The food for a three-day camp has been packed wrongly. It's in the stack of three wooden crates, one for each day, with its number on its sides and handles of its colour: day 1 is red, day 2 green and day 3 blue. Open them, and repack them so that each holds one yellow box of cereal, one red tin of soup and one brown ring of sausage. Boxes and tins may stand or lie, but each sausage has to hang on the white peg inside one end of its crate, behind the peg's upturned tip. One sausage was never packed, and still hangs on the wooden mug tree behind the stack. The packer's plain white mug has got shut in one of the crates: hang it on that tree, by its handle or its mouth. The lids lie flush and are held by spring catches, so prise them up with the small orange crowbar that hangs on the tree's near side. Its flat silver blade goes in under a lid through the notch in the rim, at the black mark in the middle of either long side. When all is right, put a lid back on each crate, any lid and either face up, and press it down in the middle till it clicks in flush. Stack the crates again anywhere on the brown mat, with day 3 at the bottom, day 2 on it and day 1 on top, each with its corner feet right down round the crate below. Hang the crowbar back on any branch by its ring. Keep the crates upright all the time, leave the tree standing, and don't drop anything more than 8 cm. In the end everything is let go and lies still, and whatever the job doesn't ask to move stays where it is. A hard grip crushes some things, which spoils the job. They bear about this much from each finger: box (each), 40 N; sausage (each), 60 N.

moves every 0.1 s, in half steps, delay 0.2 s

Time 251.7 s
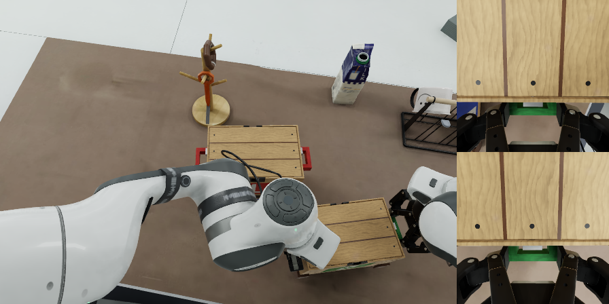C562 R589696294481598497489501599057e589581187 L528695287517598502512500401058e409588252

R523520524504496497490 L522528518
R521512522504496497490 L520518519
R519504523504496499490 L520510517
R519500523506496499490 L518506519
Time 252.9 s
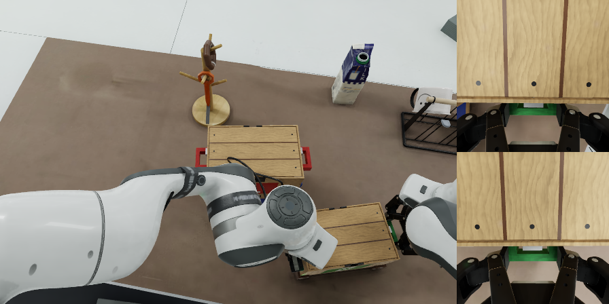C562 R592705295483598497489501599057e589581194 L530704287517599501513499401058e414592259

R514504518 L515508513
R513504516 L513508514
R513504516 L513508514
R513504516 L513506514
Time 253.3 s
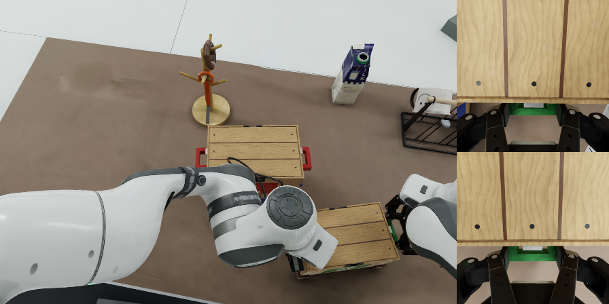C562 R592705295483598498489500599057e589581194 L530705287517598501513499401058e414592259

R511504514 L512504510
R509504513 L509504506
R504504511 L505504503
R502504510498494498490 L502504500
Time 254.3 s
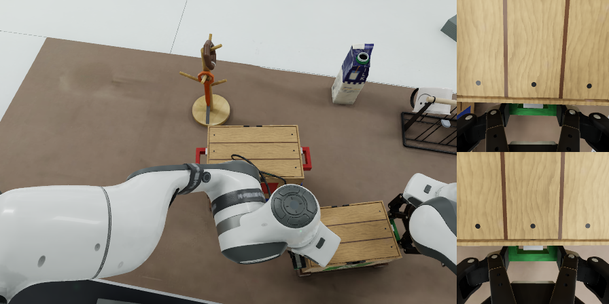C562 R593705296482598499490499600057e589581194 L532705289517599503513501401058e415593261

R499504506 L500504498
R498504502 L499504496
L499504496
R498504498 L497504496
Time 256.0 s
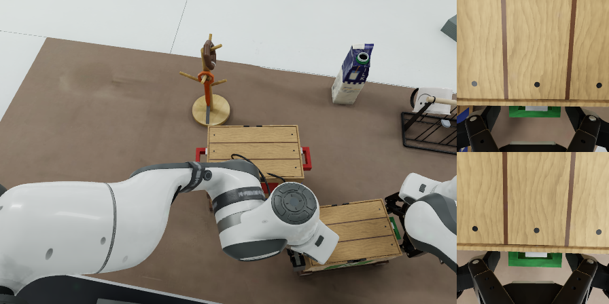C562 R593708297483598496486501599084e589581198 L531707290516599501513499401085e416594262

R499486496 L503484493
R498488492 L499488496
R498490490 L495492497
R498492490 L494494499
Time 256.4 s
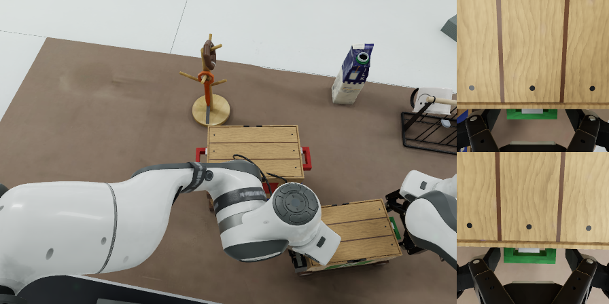C562 R594707298483599497486500599083e589581198 L532707289517599501512499401084e416594262

R498494490 L492496500
R498498492 L492498500
R498502492 L492500500
R501478494 L491476498
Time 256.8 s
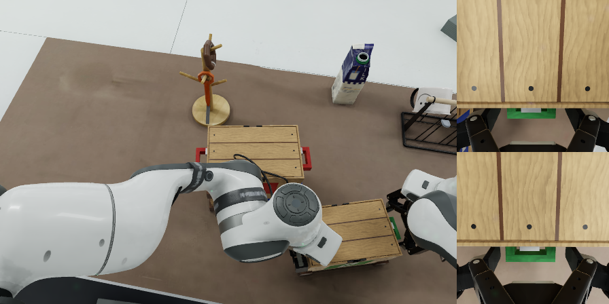C562 R593706298483598498488500599083e589581197 L533705289517598502512500401084e416593262

R501452494 L493450497
R498412498 L490414502
R495380507 L487384507
R487350517 L470358522498502498500
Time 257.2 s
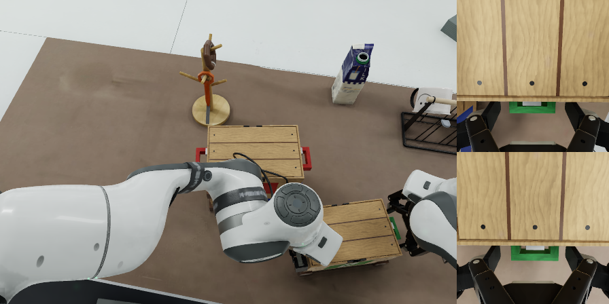C562 R593703297483598497488501599083e590581194 L532703289516599503513501401084e414592260

R476334525 L452348538498504498500
R465328531502502498500 L438344549498506500500
R458330537 L433344554498506500500
R430356557502502498500 L426354557496508501500
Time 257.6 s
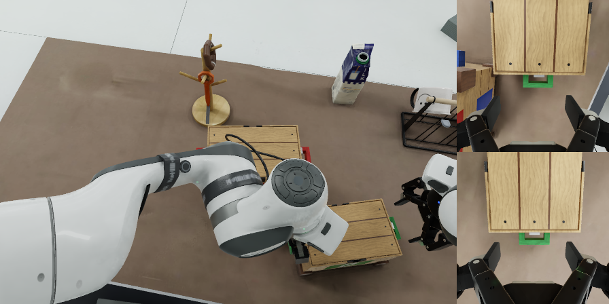C562 R592682297482598498489500599083e590582184 L527683293516599503513501401084e408588251

R405382576500504498500 L421366564496508501500
R374432596498506498500 L404410580496510501500
R351472613496506501500 L390448595494510499500
R339502625494506503500 L380482603494512499500
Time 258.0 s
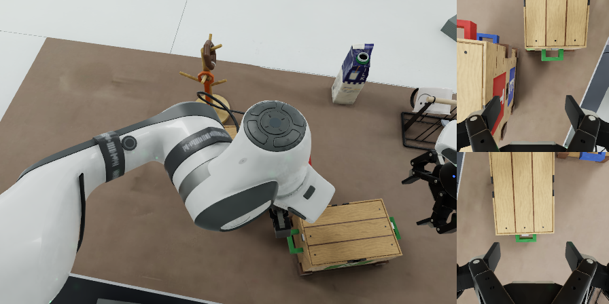C562 R583659302484599501492498600083e589582182 L515661302513599504510502401084e402584241

R332516633493508505500 L372500607494512499500
R332520639495508507500 L369510603494512501500
R330516639495508507500 L369510599496510501500
R343528626498506509500 L382522586496510501500
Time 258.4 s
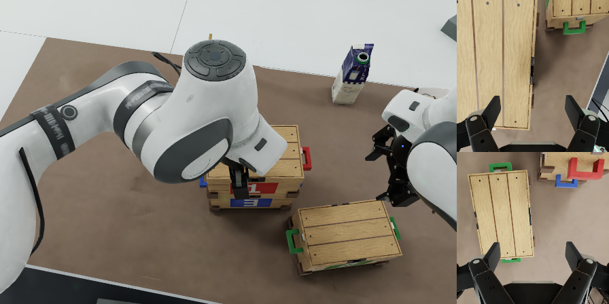C562 R563655314486599501496499600083e586581193 L496656318511599502505502400084e398583238

R357542614498506509500 L397534575496508499500
R398560585498504509500 L435552545498506498500
R432570560496502509500 L467564521497506496500
R457556541498500509500 L495552505499504496500
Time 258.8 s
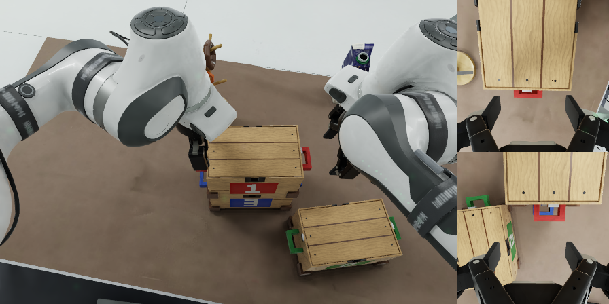C562 R544658328487599501501499600083e581582209 L477658332509600501501501400084e396583238

R469536528498500509500 L506536501499504494500
R470520522500500510500 L511518502501502494500
R471514520500500510500 L511510504501502494500
R471514520500498510500 L511508504501502494500
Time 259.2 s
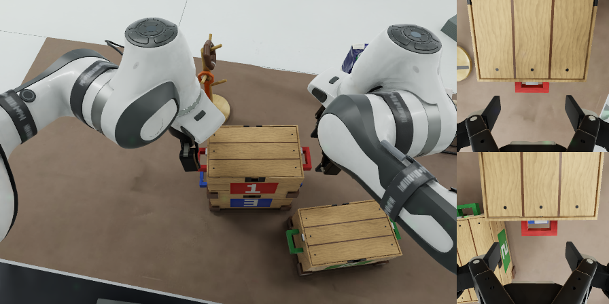C562 R541664331487599500501500600083e579583215 L474664333508600500501500400084e395583239

R471514518500498510500 L511508504501502494500
R475514517500498508500 L509508502
R482514514 L506506501
R490510512 L502504502
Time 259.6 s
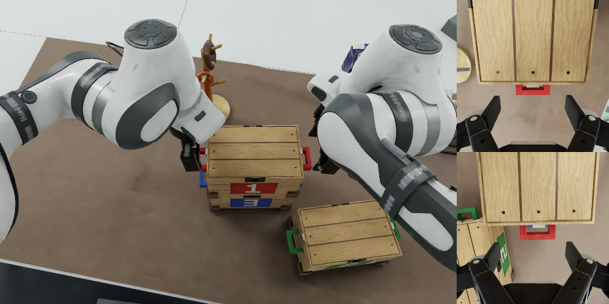C562 R539664332484599501502499600083e579584215 L475664334509600500500500400084e395583239

R496504509
R501498506
R502496502
R504494497
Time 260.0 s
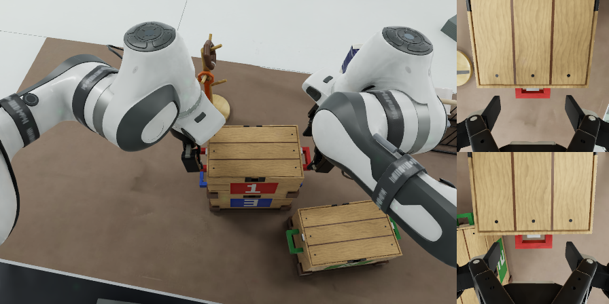C562 R537666334483598500502500600083e579584218 L475665334510599500500500400084e395583239

R503496495
R501498494
R501500494
R501500494
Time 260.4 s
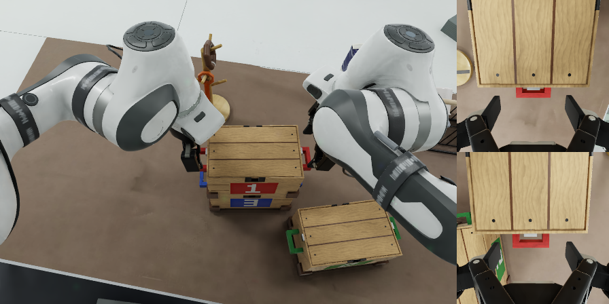C562 R537666334482598501501500600083e579584218 L475665334510599500500500400084e395583239

R503500493
R503500493
R503500493
R503516493 L500516500
R501532494 L500532500
R501548496 L500550500
R500560498 L500562500
R498562502 L502562502
R499562504 L502560502
R497544507 L505542503
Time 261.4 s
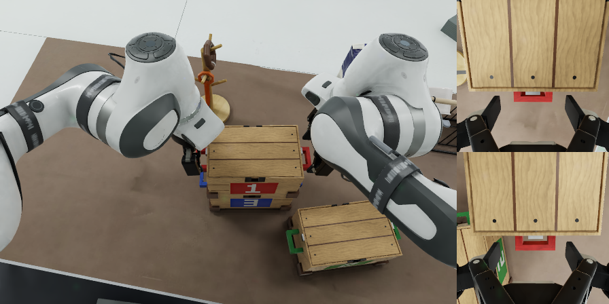C562 R538671333483599499501501600083e578584218 L475670333510599501500501400084e396583239

R497528507 L505528503
R497516507 L505516503
R497510507 L505510503
R497508507 L505510503
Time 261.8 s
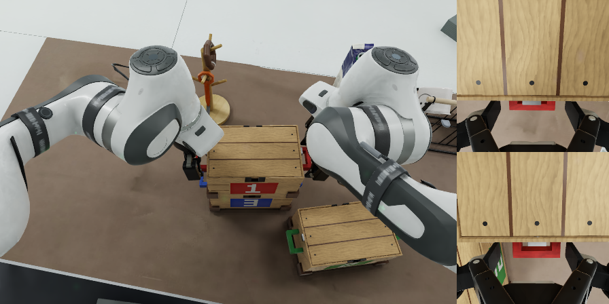C562 R538676333483599499501501600083e578585219 L474676333511599501500501400084e396583240

R497508505 L505510503
R498508502 L505510503
R498504502 L505508503
R500502500 L505504503
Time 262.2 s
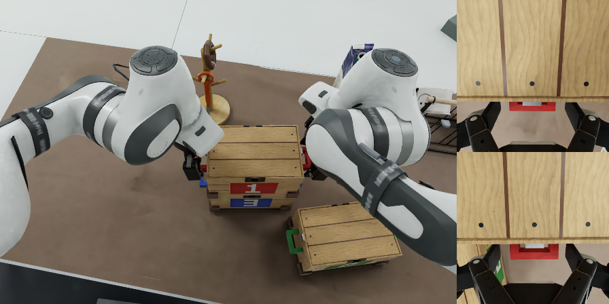C562 R538677334483598500501500600083e578585219 L474676333511599500500500400084e396583240

hold
hold
L500496502
L500496502
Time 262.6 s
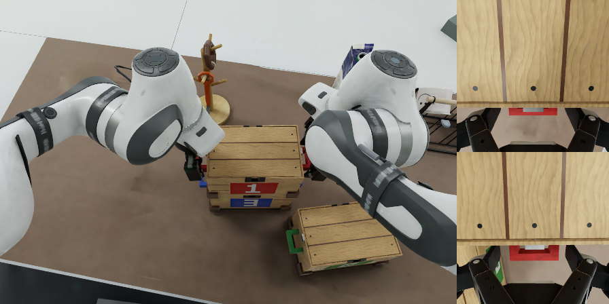C562 R538677334483598500501500600083e578585219 L475677334511599500500500400084e396583241

L500496502
L500496502
L500496502
hold
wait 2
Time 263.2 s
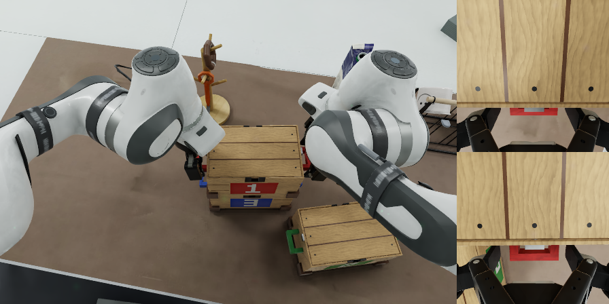C562 R538677334483598500501500600083e578585219 L475677334511599500500500400084e396583241

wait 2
R500500500498500498460 L496500501498500502460
R500500500498500498460 L496500501498500502460
R500500500498500498460 L498500500498500502460
R500500500498500498460 L498500500498500500460
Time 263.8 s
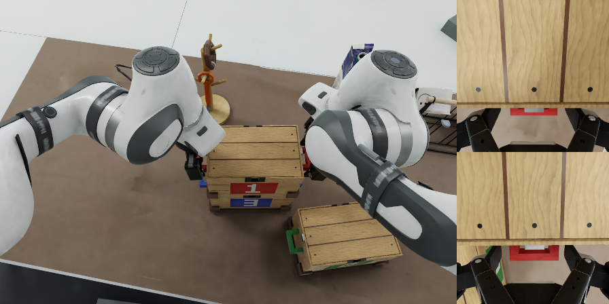C562 R538677334483598500501500600072e578585219 L475677334511599500500500400077e396583241

R500500500498498498460 L500500502500500500460
R500500500498500498460 L500500502500500500460
R500500500498500498460 L500500502500500500460
L500500502
